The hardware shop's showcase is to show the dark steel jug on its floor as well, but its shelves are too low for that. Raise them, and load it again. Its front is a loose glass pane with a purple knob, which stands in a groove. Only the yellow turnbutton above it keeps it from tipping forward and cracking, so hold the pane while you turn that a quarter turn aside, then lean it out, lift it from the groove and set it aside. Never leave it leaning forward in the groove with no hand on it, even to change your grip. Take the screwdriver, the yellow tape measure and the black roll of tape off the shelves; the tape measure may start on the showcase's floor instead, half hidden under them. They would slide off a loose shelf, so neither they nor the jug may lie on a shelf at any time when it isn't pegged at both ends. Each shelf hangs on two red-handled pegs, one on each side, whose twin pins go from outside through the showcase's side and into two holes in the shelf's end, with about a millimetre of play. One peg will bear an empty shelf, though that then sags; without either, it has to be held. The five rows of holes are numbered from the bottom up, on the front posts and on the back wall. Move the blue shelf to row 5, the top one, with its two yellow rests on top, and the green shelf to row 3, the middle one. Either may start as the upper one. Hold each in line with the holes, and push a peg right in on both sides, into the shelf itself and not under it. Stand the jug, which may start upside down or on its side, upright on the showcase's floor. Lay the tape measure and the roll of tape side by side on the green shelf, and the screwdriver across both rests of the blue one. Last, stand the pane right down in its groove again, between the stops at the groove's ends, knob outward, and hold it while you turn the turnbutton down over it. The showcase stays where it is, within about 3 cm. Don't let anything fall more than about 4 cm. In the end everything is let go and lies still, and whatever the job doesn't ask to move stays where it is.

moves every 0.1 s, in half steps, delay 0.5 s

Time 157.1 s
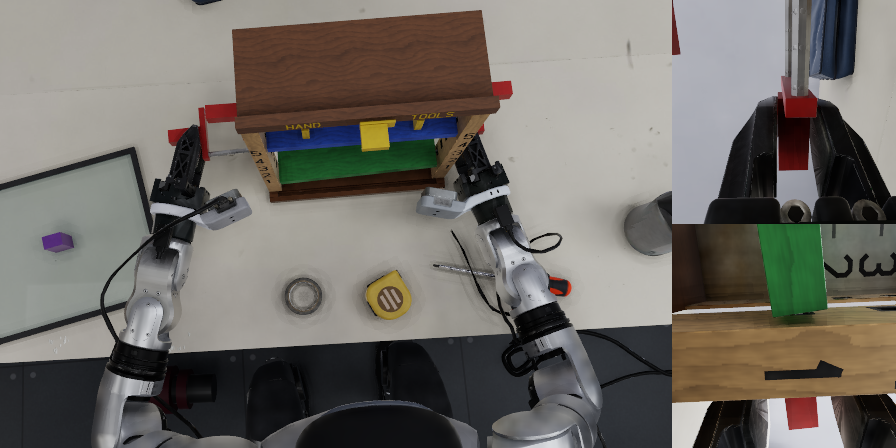C580 R536691319467500594500400500033e565681234 L453676312518500598500600499016e436677222

L510502497
L514504499500504500490
L512504501
L514502503
L518500503
L516500503
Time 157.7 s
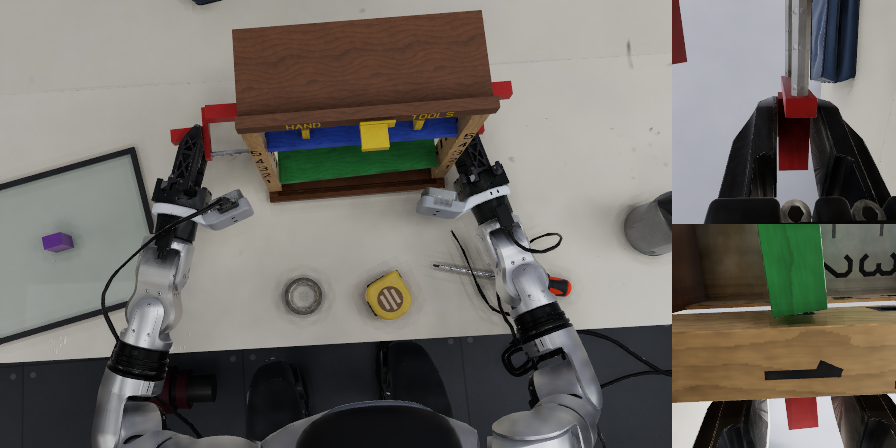C580 R536691319467500594500400500033e565681234 L454676312519500598500600500016e436677222

L510500501
L504500500
hold
hold
L502502500500502500537
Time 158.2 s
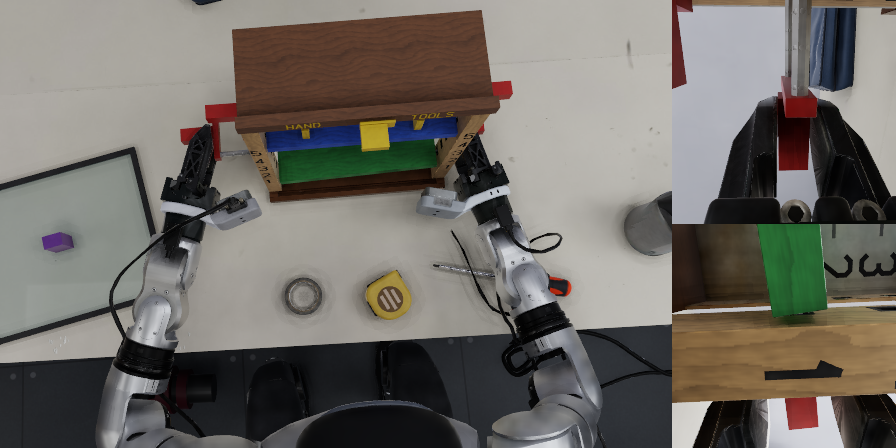C580 R536691319467500594500400500033e565681234 L458676313521500598500600500016e437678223

L502504500500502500537
L500506500500500500528
L498508500498500500509
L498508498
L498508498
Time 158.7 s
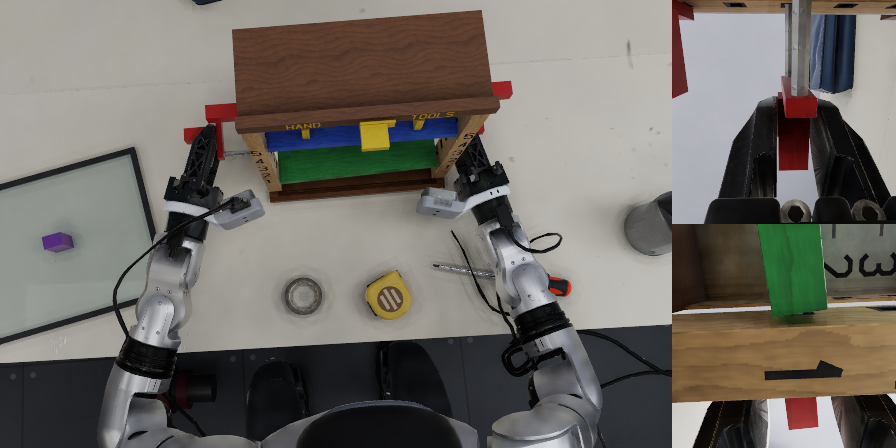C580 R536691319467500594500400500033e565681234 L458676313521500598500600500020e437678223

L493508482
L490508465
L489500447500506500500
L488490441502512500500
L490486435502518498500
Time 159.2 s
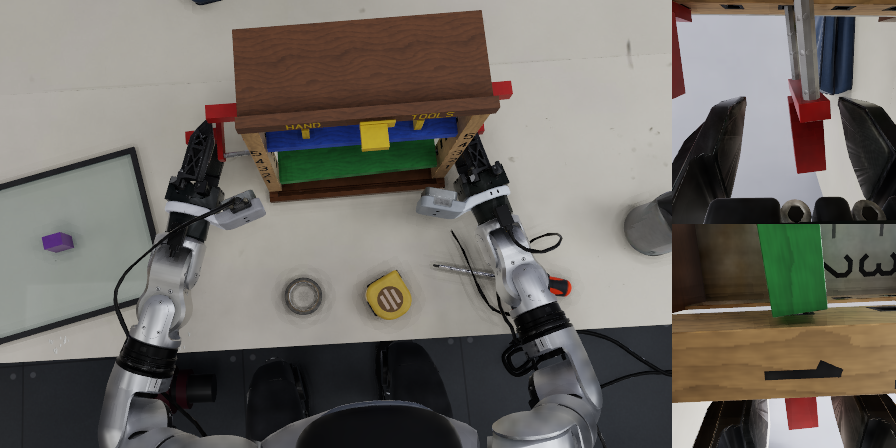C580 R536691319467500594500400500033e565681234 L458676313521500598500600500052e436678222

L492484431502522498500
L527496448502520498500
L560510464498518498500
L595532482498516496500
L611554489494514500500
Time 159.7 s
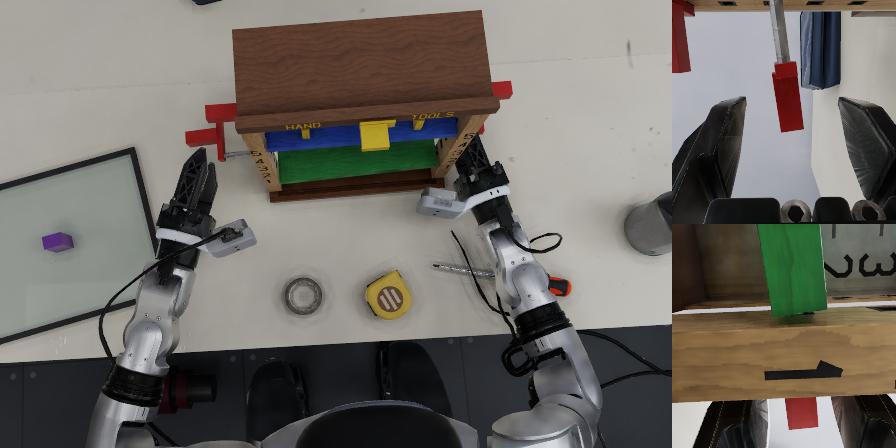C580 R536691319467500594500400500033e565681234 L456678302526502596498600498052e434676214

L616566497498514500500
L614572497500516502500
L596568498500516502500
L582562495498514504500
L555546493498510504500
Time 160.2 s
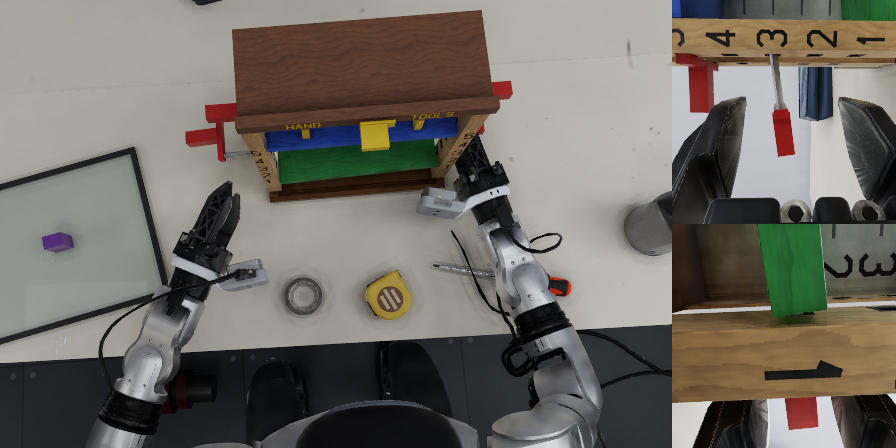C580 R536691319467500594500400500033e565681234 L470681294540500592502600499052e436677209

L537532490496506504500
L517520491
L510510495
L506510496
L504508494
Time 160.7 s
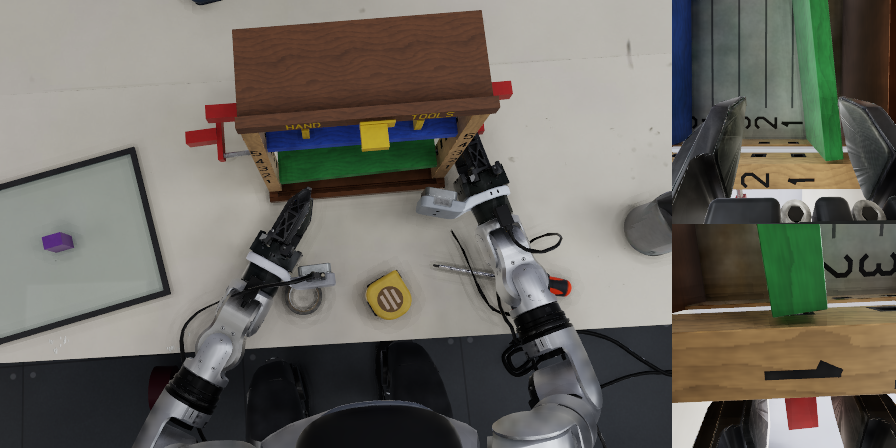C580 R536691319467500594500400500033e565681234 L490692295549499587501600501052e444685215

L504508494
L504508494
L504506496
L502506496
L500504498
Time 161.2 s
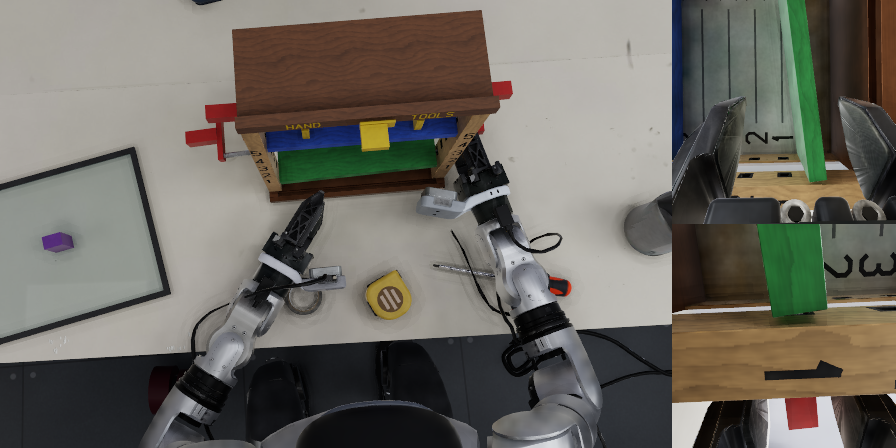C580 R536691319467500594500400500033e565681234 L492693295550500587500600501052e446686215

hold
hold
hold
L513500521
L523500542
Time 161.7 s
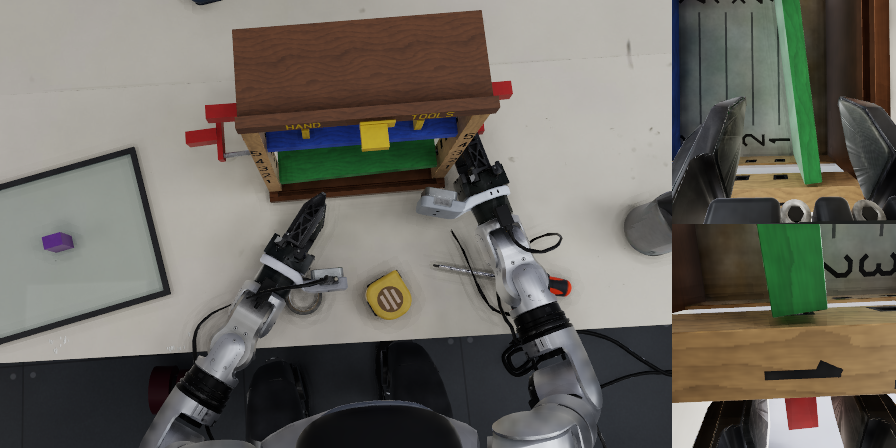C580 R536691319467500594500400500033e565681234 L492694294550500587500600500052e446686216

L527500550
L521504543
L520506537
L518504535
L514502531
L512500527
L511498519
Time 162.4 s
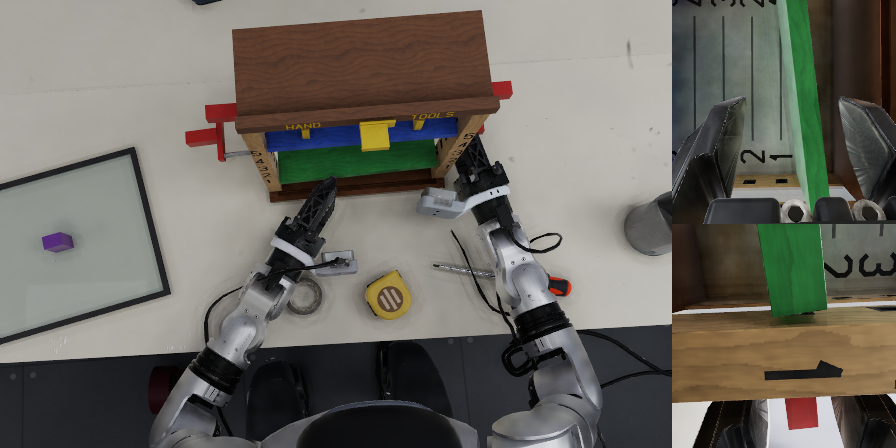C580 R536691319467500594500400500033e565681234 L497694301550500586500600500052e450688222

L507498512
L503496508
L504494506
L504492504
L504492504
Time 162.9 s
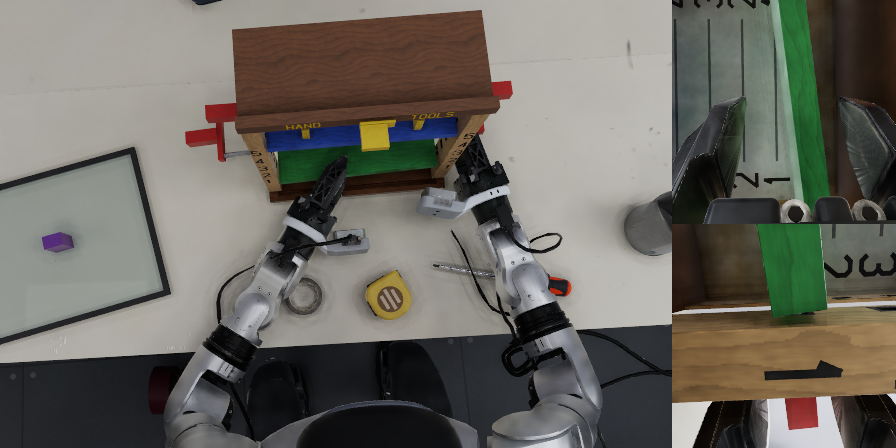C580 R536691319467500594500400500033e565681234 L500695307550501587500600499052e453688228

L502490504
L502490504
L502494502
L502496500
hold
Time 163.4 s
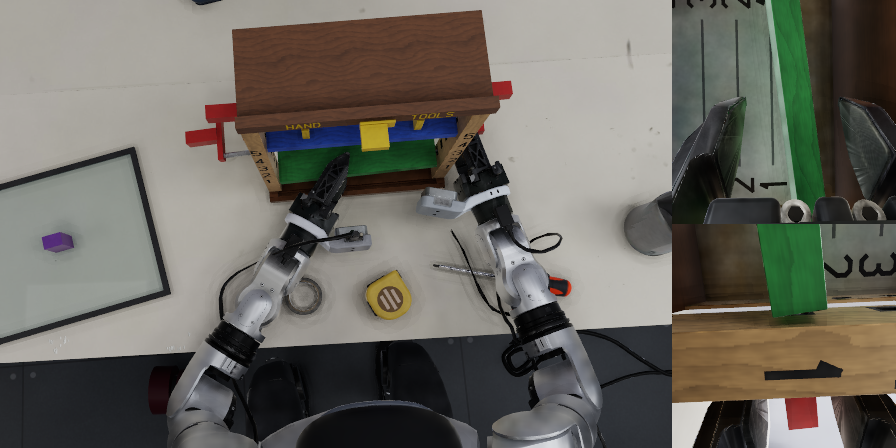C580 R536691319467500594500400500033e565681234 L500695308550502587499600498052e454688229

hold
L502494500502500498460
L502492500502500498460
L500492500502500498463
L500490500502500500481
L500500500498500502488
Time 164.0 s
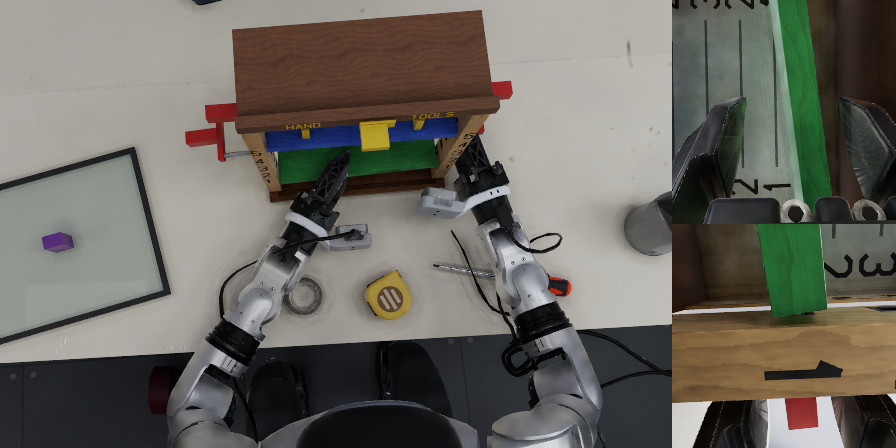C580 R536691319467500594500400500033e565681234 L500695308550501587499600499052e454688229

L500498500498500502488
L498498500498500500488
L498496500
L498496500
hold
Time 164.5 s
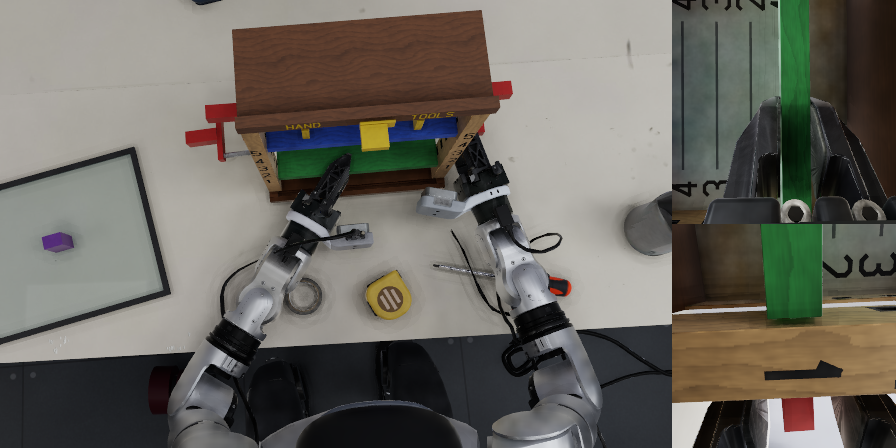C580 R536691319467500594500400500033e565681234 L501693309550499587500600501013e454688229

hold
hold
hold
hold
hold
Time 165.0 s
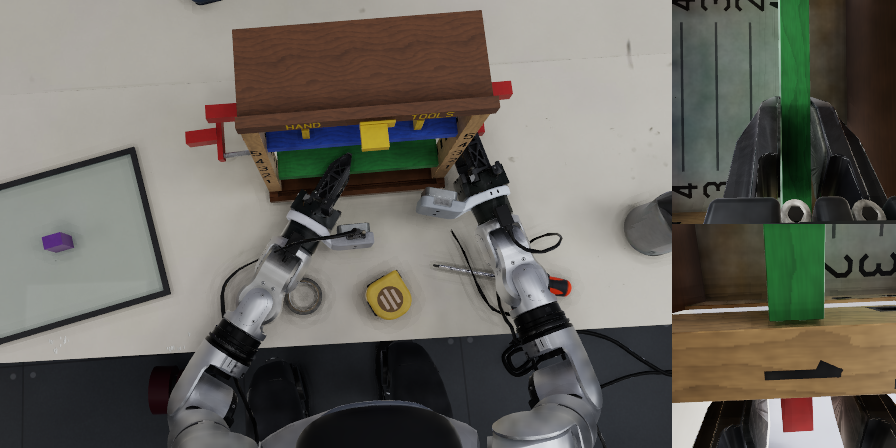C580 R536691319467500594500400500033e565681234 L501692308550500587500600499013e454688229

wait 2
R500500500502500500467
R500500500502500500467
R500500500500500500482
R500498500500500500485
R500498500500500500485
R502498500502500500485
R510498501
R518498501
